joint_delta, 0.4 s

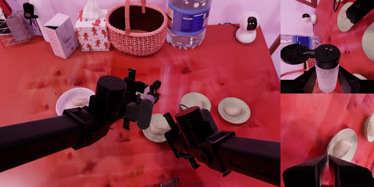R joints 31 106 53 1 -3 85, 360 -59 25, 48 38 -79, 61 50 61, 5. L joints -34 106 64 16 -1 82, 445 17 142, 75 -49 -45, -45 12 -89, 38. Camera 8 -18 708, 60 6 -79, 6 -100 -3

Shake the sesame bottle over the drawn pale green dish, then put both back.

R500500500500500500495 L483511422627492001462
